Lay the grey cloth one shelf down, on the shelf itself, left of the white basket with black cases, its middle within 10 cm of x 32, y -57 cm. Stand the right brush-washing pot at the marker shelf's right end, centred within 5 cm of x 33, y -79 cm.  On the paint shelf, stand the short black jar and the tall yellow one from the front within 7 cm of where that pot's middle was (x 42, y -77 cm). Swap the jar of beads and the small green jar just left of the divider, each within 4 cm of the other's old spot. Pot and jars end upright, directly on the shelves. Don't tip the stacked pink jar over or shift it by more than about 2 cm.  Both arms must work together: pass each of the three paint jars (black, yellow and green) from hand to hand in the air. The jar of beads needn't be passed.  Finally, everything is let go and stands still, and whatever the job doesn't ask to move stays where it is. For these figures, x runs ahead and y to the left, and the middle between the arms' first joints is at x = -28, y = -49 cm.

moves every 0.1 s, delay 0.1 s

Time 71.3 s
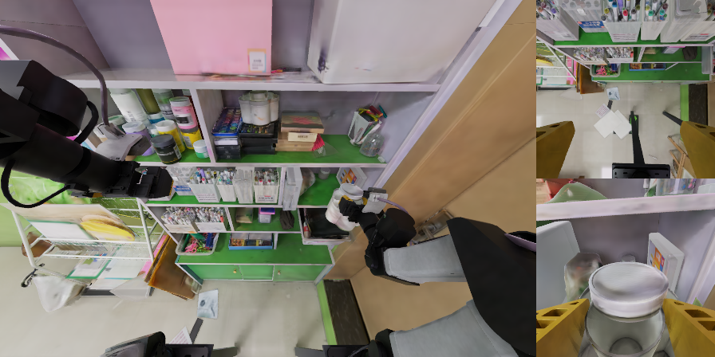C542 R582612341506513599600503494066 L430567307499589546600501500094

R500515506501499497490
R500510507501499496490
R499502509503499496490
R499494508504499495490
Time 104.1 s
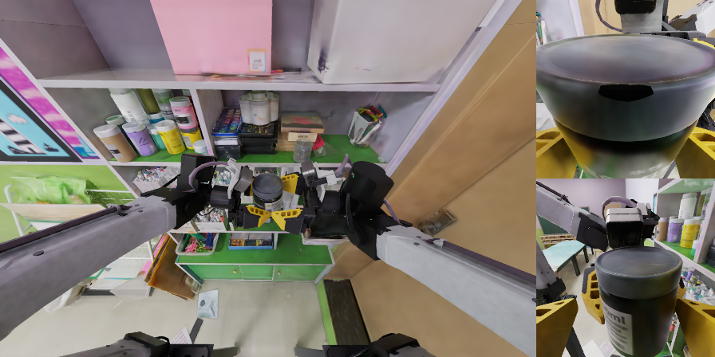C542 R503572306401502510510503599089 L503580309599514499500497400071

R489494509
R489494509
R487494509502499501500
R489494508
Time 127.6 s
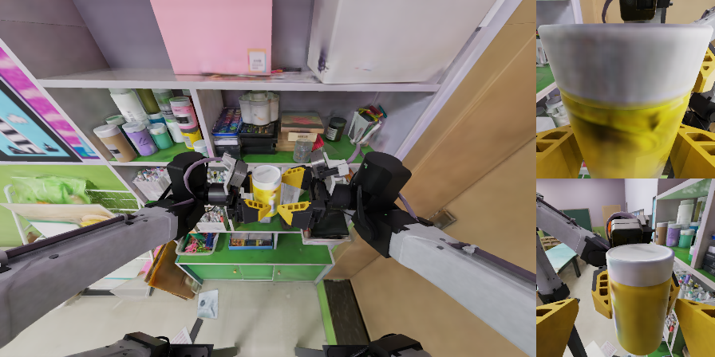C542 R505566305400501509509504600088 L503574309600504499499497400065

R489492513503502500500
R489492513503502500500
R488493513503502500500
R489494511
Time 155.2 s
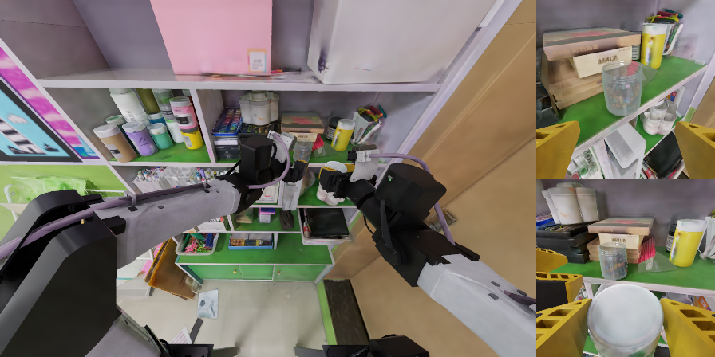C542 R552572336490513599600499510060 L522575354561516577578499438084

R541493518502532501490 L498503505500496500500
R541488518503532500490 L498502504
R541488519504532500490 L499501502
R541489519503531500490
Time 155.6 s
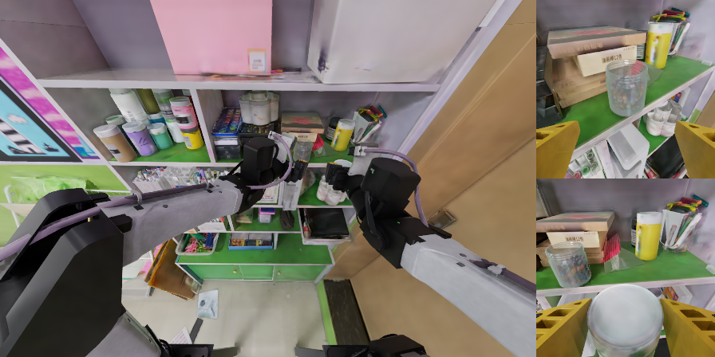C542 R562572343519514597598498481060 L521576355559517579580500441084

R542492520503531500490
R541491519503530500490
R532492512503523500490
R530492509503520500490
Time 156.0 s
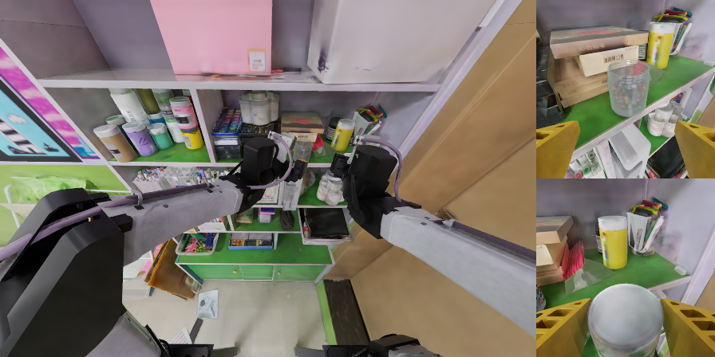C542 R571572350543513589590496457060 L521576355558517580581500441084

R527491509503518501490
R525491511503517501490
R524493509503515501490
R523495506502513500490
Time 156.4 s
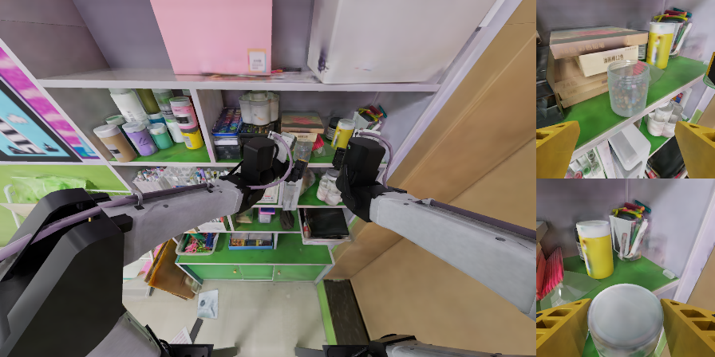C542 R575571355554512583584497446060 L521576355558517580581500441084

R522496504502512500490
R520495503502511500490
R519495503502510500490
R518495503502509500490
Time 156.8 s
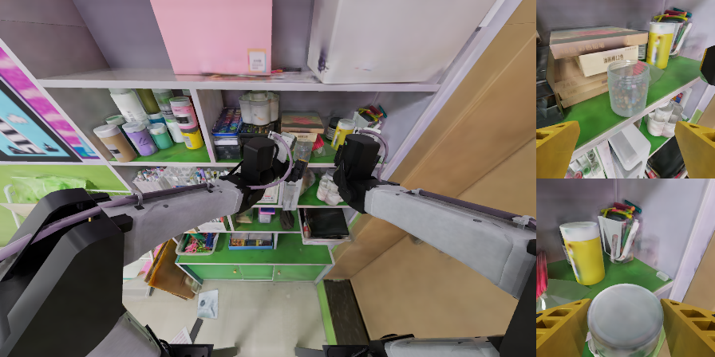C542 R579571357560512579580497440060 L521576355558517580581500441085

R518495504502509500490
R516496502501508500490
R513496500501506500490
R512496498501505501490
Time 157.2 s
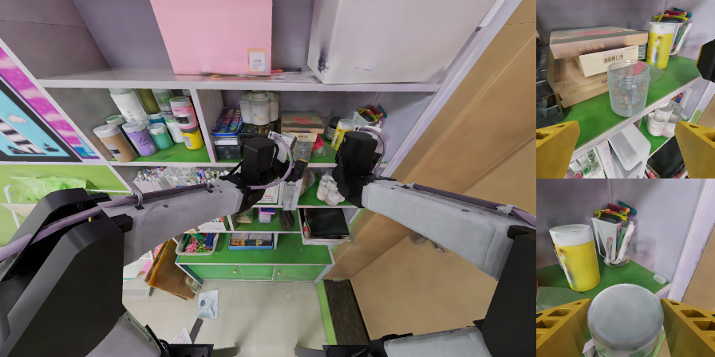C542 R580571358563511577578497437060 L521576355558517580581500441085

R511497498501505501490
R511497498501505500490
R511497498501504500490
R509498498501504500490
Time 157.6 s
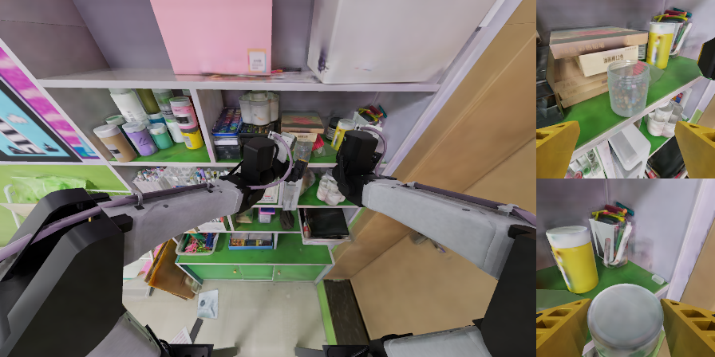C542 R582570358564511576576498435060 L521576355558517580581500441085

R505499499
hold
hold
hold
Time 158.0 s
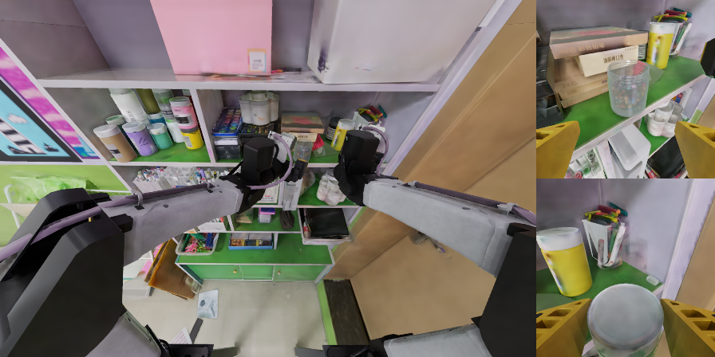C542 R583570358566511574575498434060 L521576355558517580581500441085

hold
R503499504 L503500503
R506499507 L506501507
R513500515 L513503514
R517501522 L518505519
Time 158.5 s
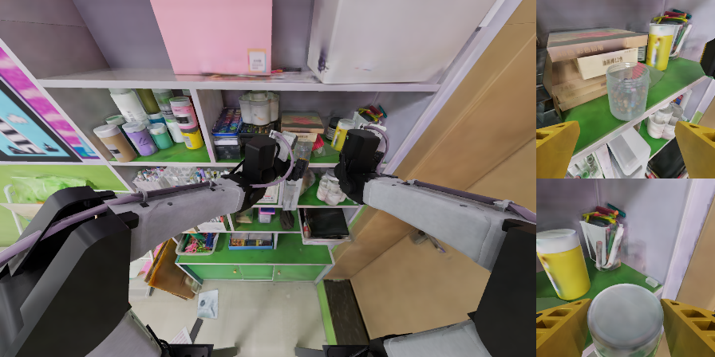C542 R586570359568511572573498432060 L524575358559516579580500441085

R520502529499497500490 L519506521
R521503533499496500490 L517508521
R515503529499495500490 L511507516
R516504530498495499490 L509507516
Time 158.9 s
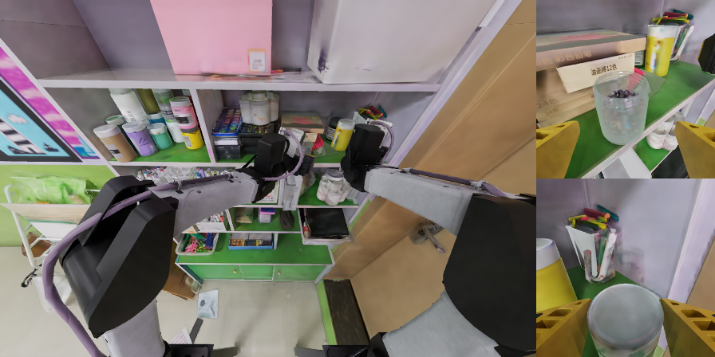C542 R595570368570510571571500430060 L531576365560515579580500440085

R517504532498494499490 L510507516
R513504526498495499490 L508506514
R511508523497495499490 L506509513
R508509521496495499490 L505508513
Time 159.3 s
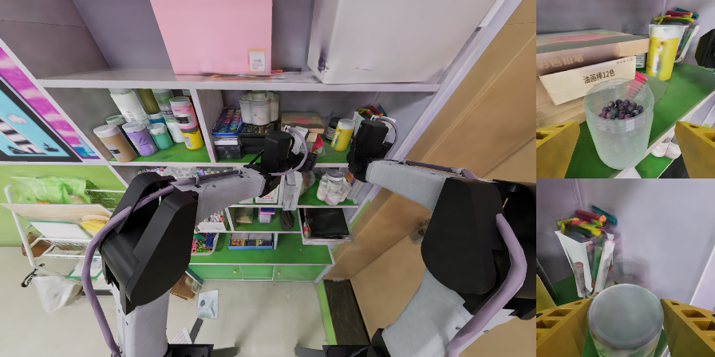C542 R602571376570510571571501430060 L534577369560515579580500440085

R504507517497495498490 L503506511
R504510514497495498490 L502507510
R504511513497496498490 L502507509
R504510514497496498490 L501507510
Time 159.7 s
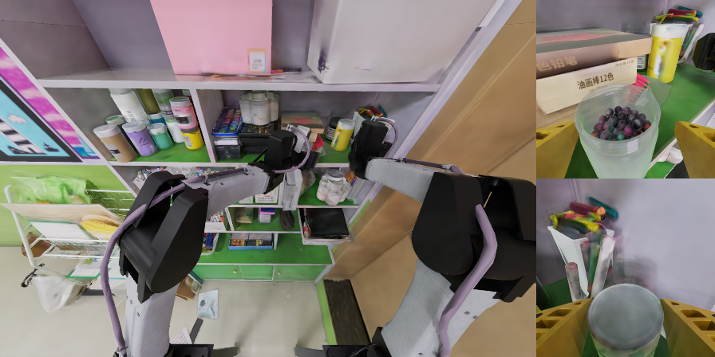C542 R605574380569511572572501431060 L536577372560514579580500440085

R502507511498496498490 L500508507
R500505509498496498490 L498508505
R499504508499496499490 L497507503
R500505509499496499490 L497506503
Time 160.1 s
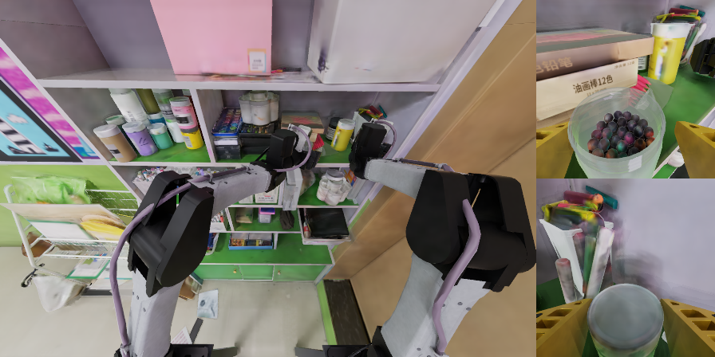C542 R607576382569511572572500431060 L537578373560514579580500440085

R500506508498496499490 L496506503
R499508507498497499490 L496506503
R498508505498497498490 L497506502
R497506504499497498490 L498504502
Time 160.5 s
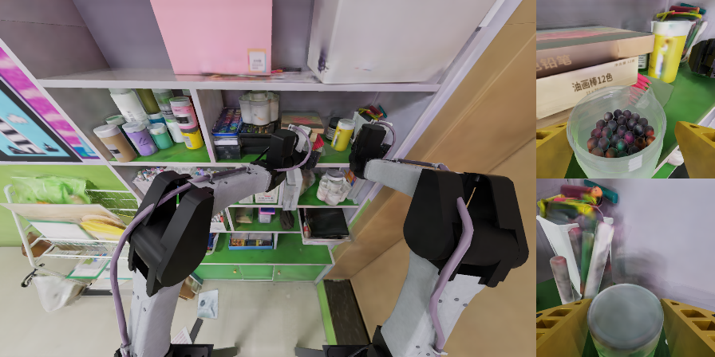C542 R608578383568511572572500431060 L537579374560516579580500440085

R496505503498497498490 L498502501
R496506502497497499490
R496507502497497499490
R496507502497497499490
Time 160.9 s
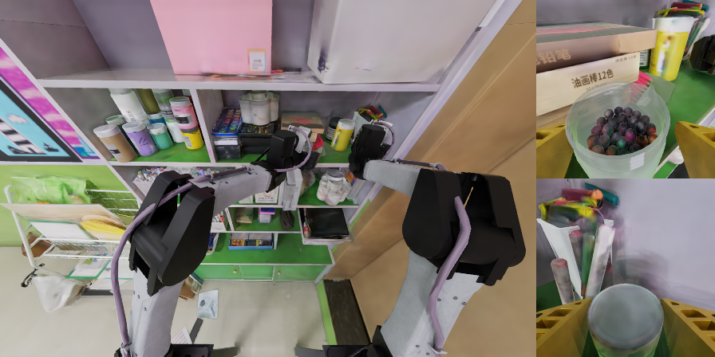C542 R608577384568510572573501431060 L537579374559516579580500440085

R496507502497497499490
R497507502497497499490
R497506502497497499490
R498506501497498499490
R499506500
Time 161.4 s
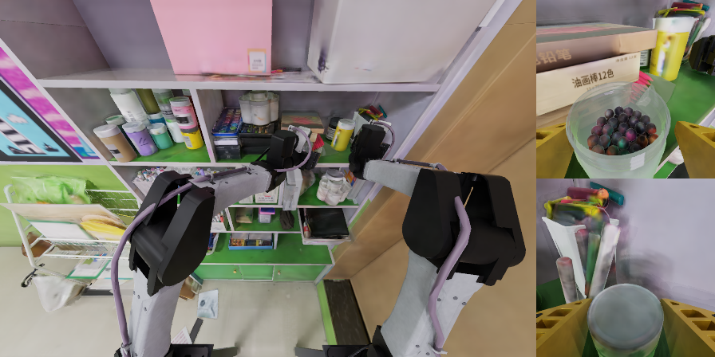C542 R607577385566510574574500433060 L537579374559516579580500440085

R500506499
R500506499
R501506499
R501504499
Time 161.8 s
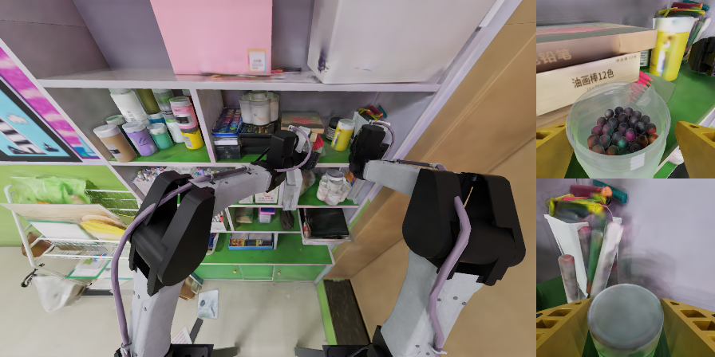C542 R607578385566511574575499434060 L537579374559516579580500440085

R501503499
R501502499
hold
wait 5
R500501500500500500524 L500500500500500500466
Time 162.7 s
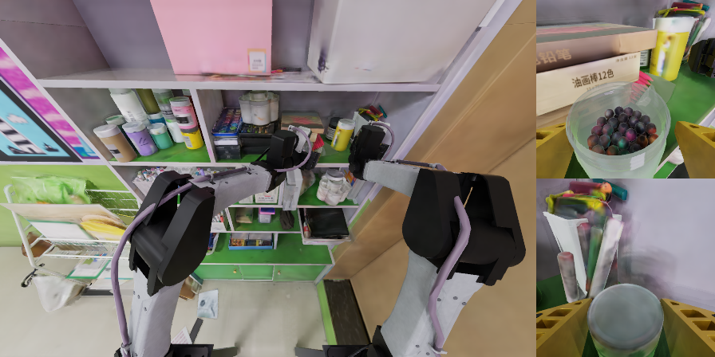C542 R607578384566511574575498434060 L537579374559516579580500440085

R500501499500500500524 L500500500500500500466
R500500500500500500515 L500500500500500500482
R499498501 L500500500500500500489
R499497501 L500500500500500500489
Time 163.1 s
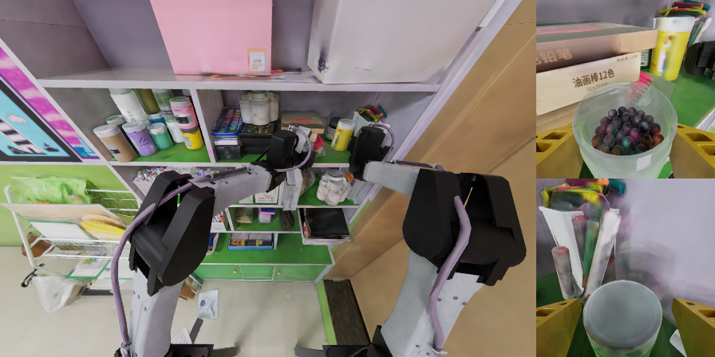C542 R607579384566512574575498433082 L537579374559517579580500440064

R499497501 L500500500500500500488
R498491500 L499493498
R497486498 L498486497
R491481492 L493475491
R485474485 L489465484
R478470475504500500500 L481463473
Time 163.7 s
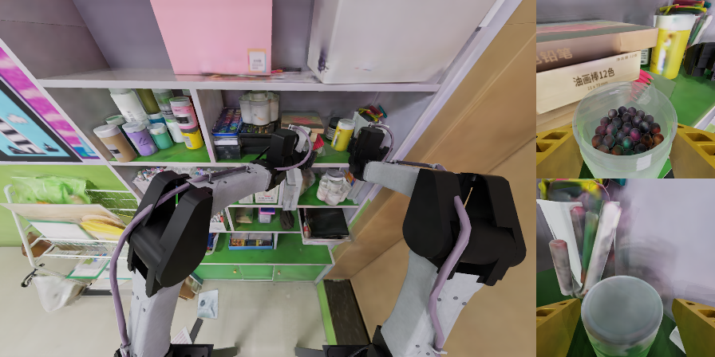C542 R607581383566515573575496434082 L536579373558521578580499440064

R471467468505499500500 L475463465504500497490
R471469470505500500500 L475464467505500497490
R474473469504497500500 L471465471506500496490
R478479466503494501500 L466471473505501497490
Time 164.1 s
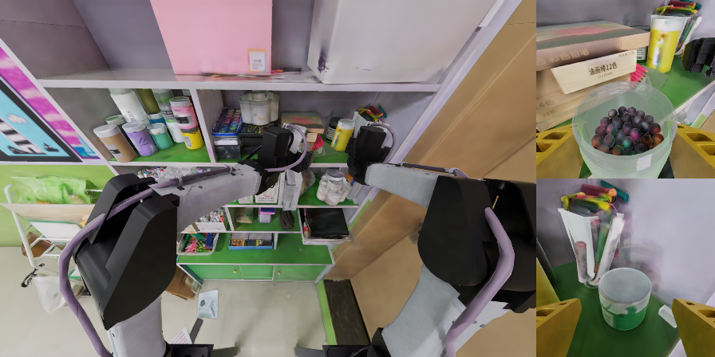C542 R599576375564514575576496436082 L529574363558521579580499441064

R478481462503492501500 L460476473504500498490
R480479474504492501500 L470476481505501497490
R480480478504489501500 L470476484505502497490
R481485479503486501500 L466481486505503497490
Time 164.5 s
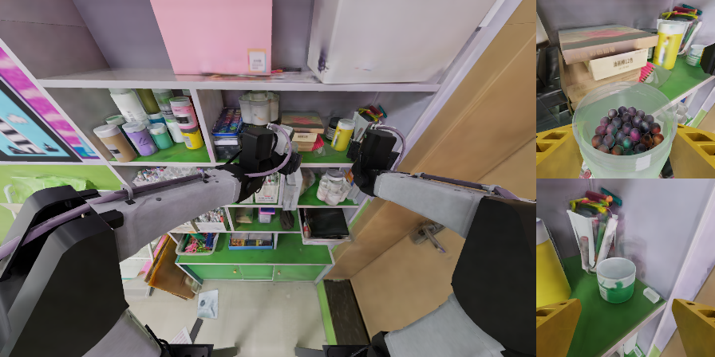C542 R596574365560515578579496439082 L518572358556520580582499443064

R481489475503484501500 L458485486504503498490
R484486482503487501500 L468483488505503498490
R487485481503487501500 L470481487506504498490
R489487479502486500500 L469483485506505499490
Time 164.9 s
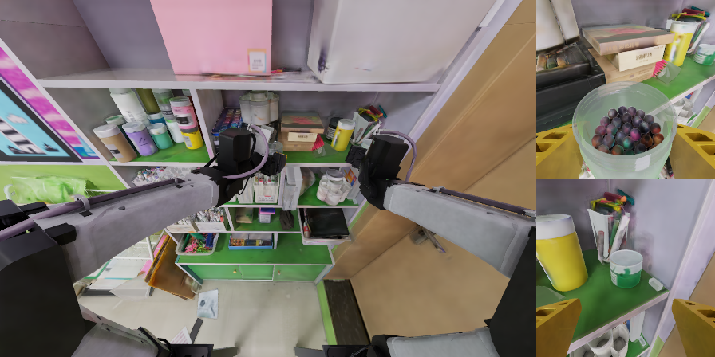C542 R591574359549515586587498451082 L505572356556520581583497444064

R488490474501484500500 L461485485505505499490
R489489480502487500500 L470484488505505499490
R487490481502486500500 L472484486506505500490
R487493480501485500500 L471486485505506500490
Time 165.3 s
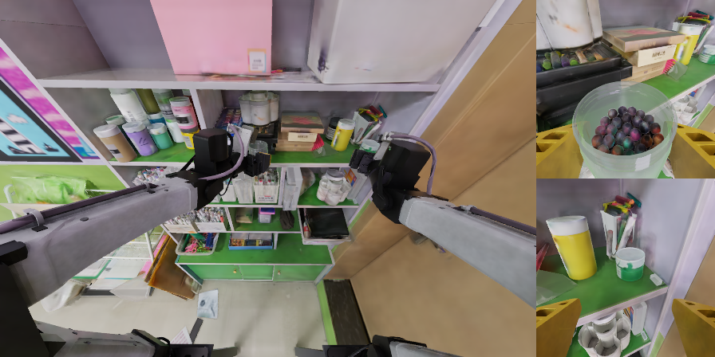C542 R589573352537516592593499463082 L491572355556520581583496444064

R487494476500484500500 L463489484505506500490
R488491481501487500500 L472487486505505500490
R487490485501488500500 L474489485505506500490
R488493487501490500500 L472490485505506501490
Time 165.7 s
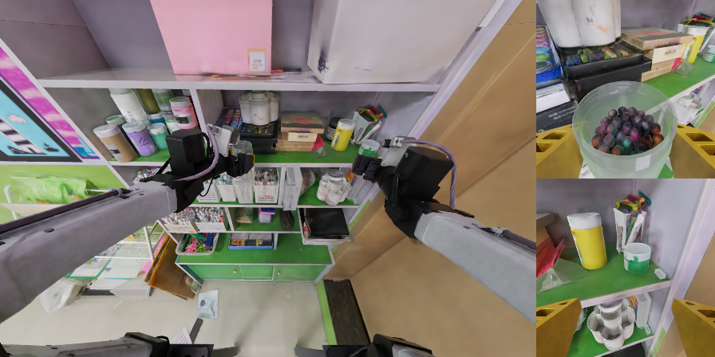C542 R587572347527517595596500473082 L481571354556519581583496444064

R490495486501490500500 L464492484504506501490
R492494488501492500500 L474490486504505501490
R493494492501495500500 L476491486504506501490
R494495495501497500500 L473492487504507501490
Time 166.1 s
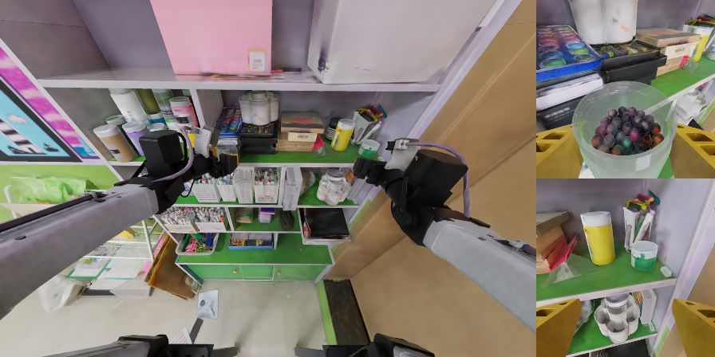C542 R586572344520517596598500479082 L467571352556518581583496444064

R496495495 L464494488504506501490
R496496495 L474493489504506501490
R497495495 L477494490504507501490
R497495497 L475495493503508501490
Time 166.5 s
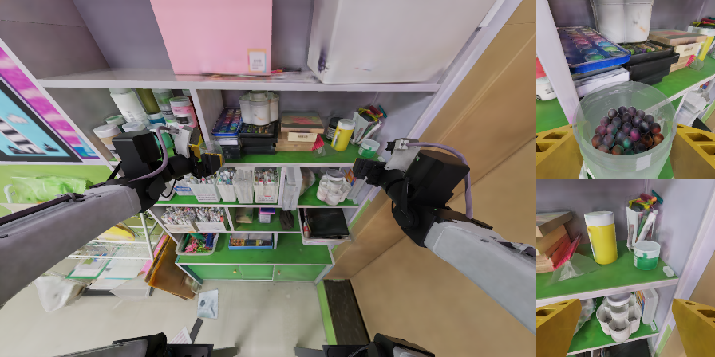C542 R585572343519517597598500480082 L456570352556517581582495444064

R498497498 L466496496503507501490
L476494498504506501490
L476491501505507502490
L473488502505507502490
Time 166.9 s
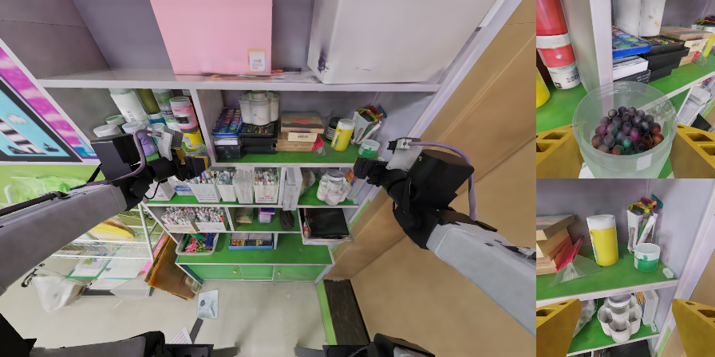C542 R585571343519517597598500480082 L445573352557518580582493443064

L464489505506506502490
L474490502506506502490
L476491502505507502490
L473490503505507502490
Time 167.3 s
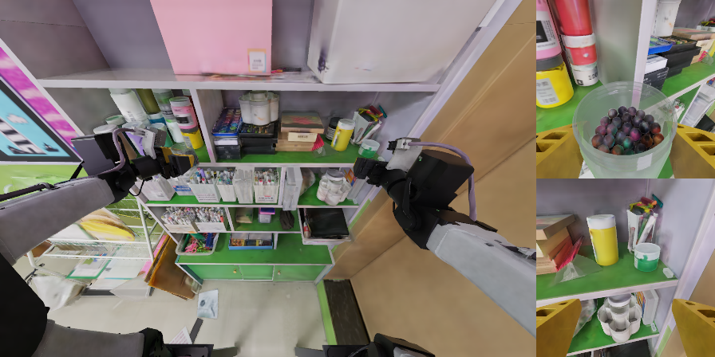C542 R585571343519517597598500481082 L433573354558518580582493443064

L464489505506506503490
L474491503505505503490
L482492508506506503490
L485491515506507502490
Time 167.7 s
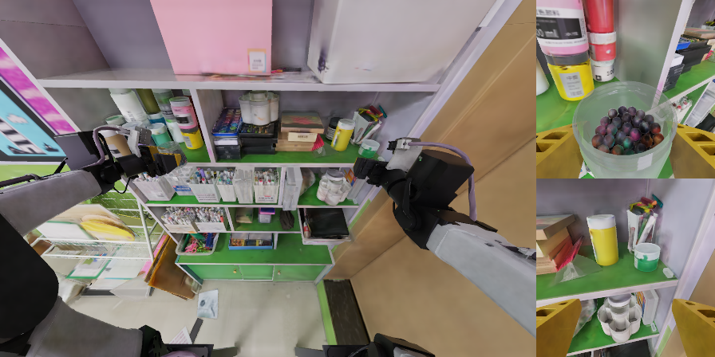C542 R585571343519517597598500481082 L422573357558517580582493442064

L495493524505506502490
L506497529504504502490
L520497532504504502490
L527495535504503501490
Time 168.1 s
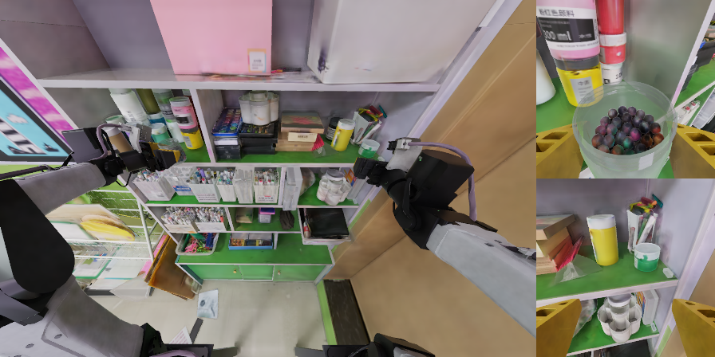C542 R585571343519517597598500481082 L422574365560516578580495440064

L522494527503502501490
L515496523
L512498521
L509497517
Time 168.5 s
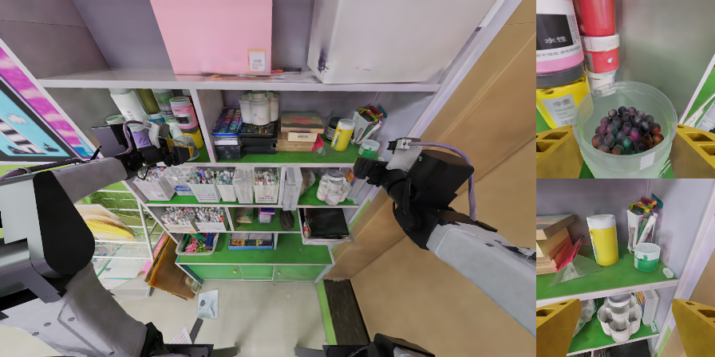C542 R585571343519517597598500481082 L428575373562516577579496438064

L510500515
L508500515
L508499514503500501490
L507498511
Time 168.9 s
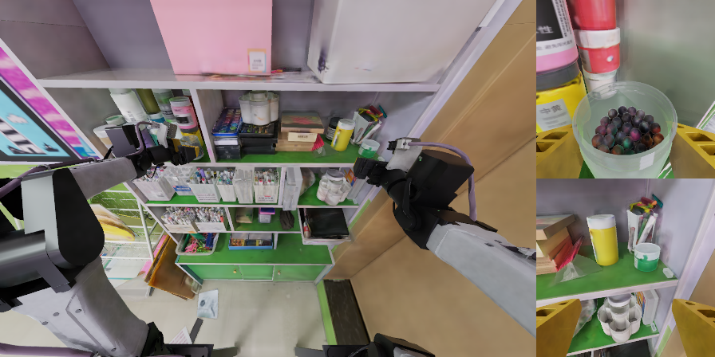C542 R585571343519517597598500481082 L431578377561517577579495439064

L506497509503500501490
L505496509503500501490
L505498509503500501490
L505499509503501501490
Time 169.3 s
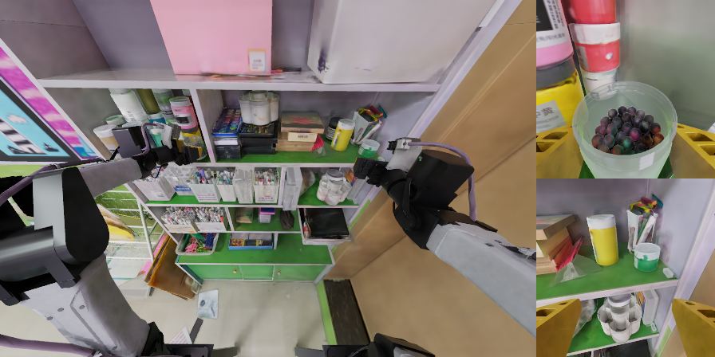C542 R585571343519517597598500481082 L432579378561517578579496439064

L505501507
L504504506
L503504505
L503503504
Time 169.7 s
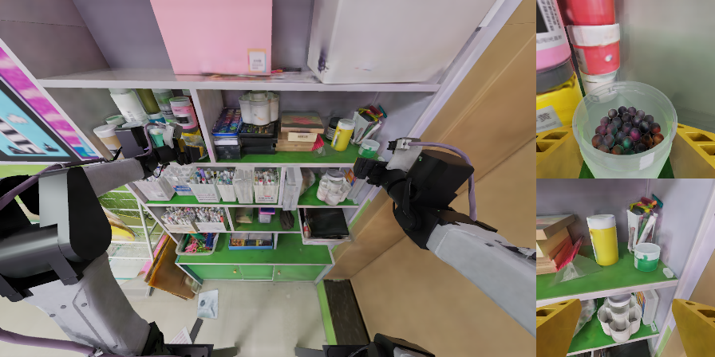C542 R585571343519517597598500481082 L433579379561516578579498439064

L503503504
L503503504
L503503504
L503503504
L503503503
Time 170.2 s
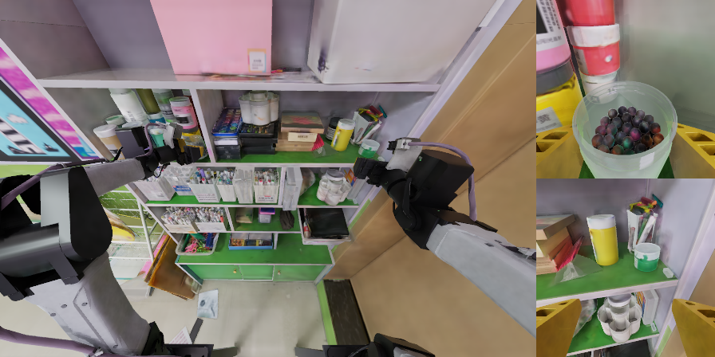C542 R585571343519517597598500481082 L433579379561515578579498439064

L502503502
L501503501
L501503501
L500503500
L500503500
L500503500
L500503500
L500503500
L500503500
L500503500
L500503500
L500503500
L500503500
L500502500
L500502500
L500502500
L500502500
L500502500
L500502500499500499520
